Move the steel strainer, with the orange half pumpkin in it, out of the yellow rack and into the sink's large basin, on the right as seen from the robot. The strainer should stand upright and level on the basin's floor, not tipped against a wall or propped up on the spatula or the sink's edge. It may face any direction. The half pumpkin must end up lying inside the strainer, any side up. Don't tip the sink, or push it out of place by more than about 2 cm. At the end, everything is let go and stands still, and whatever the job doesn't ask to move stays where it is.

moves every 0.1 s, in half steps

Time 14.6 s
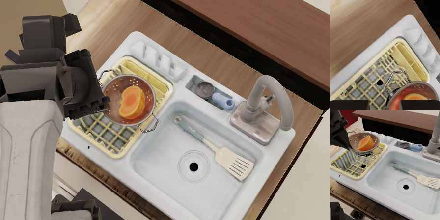C567 R480679322524587544592465518005

R578486439492528497495
R576490447492522497495
R571496452492518499495
R569504450490516501495
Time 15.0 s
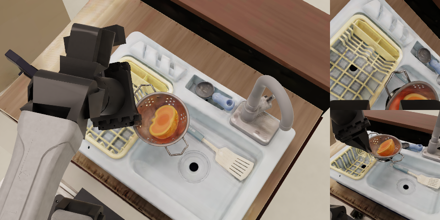C567 R494677315533587538593464500005

R565508450492514501495
R561512453492512503495
R558526459494512503495
R557536467498512500495
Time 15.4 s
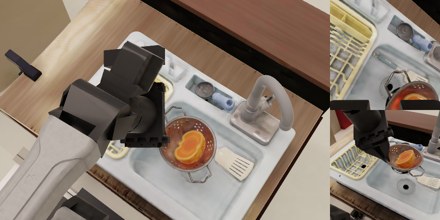C567 R505680306536588530593466489005

R555544474500512500495
R548556482500514500495
R542558495502516498495
R534558502502514498495
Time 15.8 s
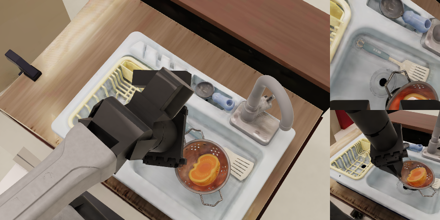C567 R511690300538590524592467480005

R527542505504512498495
R523532509506512495495
R519526512506510495495
R515528508504510498495
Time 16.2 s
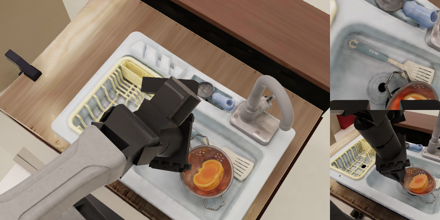C567 R514696300539589523591466477005

R511526505502512498495
R510522503502512498495
R508518503502510498495
R508516501500510498495
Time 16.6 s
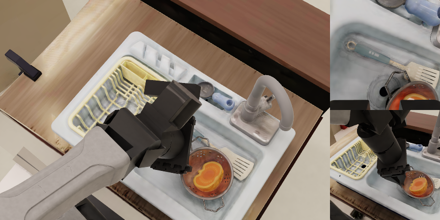C567 R514699301539589523591466474005

R508518499500508498495
R506518497500508498495
R506514497498508498495
R506508497498508498495
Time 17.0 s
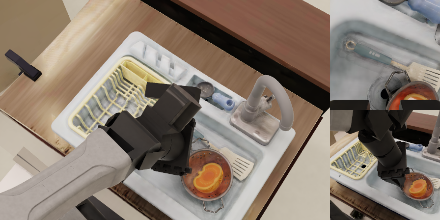C567 R514701301540589524590466474005

R506504499498508498495
R504504498498508498495
R504504496498506498495
R504504496498506498495
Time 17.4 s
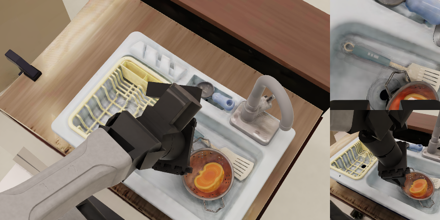C567 R515702301541588524590466473005

R502504496496506500495
R502504496
hold
hold
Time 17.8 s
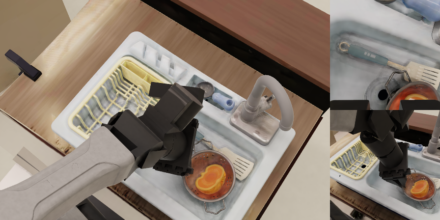C567 R515702300542588521589465471005

hold
hold
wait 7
R498498500500498500521
R498498500500498500521
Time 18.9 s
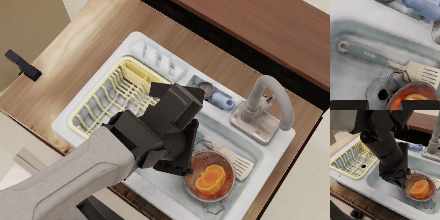C567 R515702300541589521589465471016

R498498500500500500520
hold
R502496502
R502496502
R496482498
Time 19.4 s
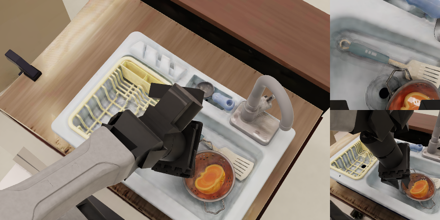C567 R515703300541589520589466471027

R489468495
R481442490
R475420489
R472400487
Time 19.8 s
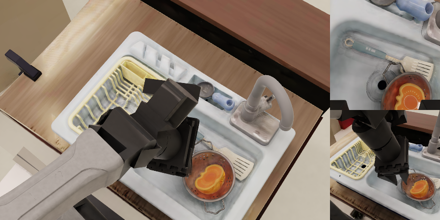C567 R513694299542588522589465470027

R468394482
R474428481
R478468480494500505500
R480500480493500507500
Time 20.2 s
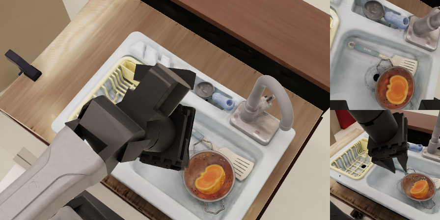C567 R511682298543587523589465470027

R484506486494500505500
R491504493
R496502496
hold
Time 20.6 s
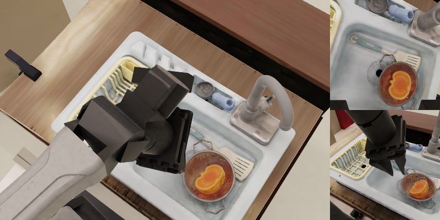C567 R509682297541588522589465470027

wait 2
R498504498
R500504498
R500504498
R500504498
R500504498
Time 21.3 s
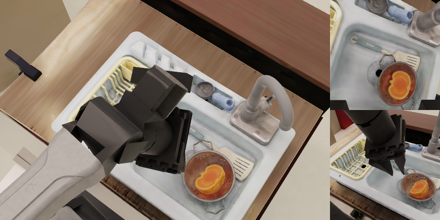C567 R509682297542588522589465470027

hold
hold
hold
hold
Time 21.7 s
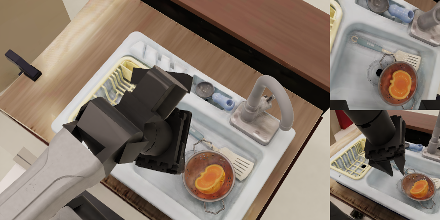C567 R509682297542588522589465470027

hold
hold
hold
hold
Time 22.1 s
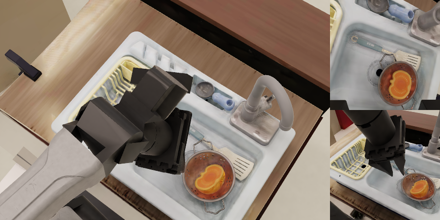C567 R509682297542588522589465470027

hold
hold
hold
hold
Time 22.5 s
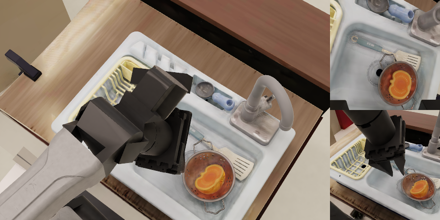C567 R509682297542588522589465470027

done
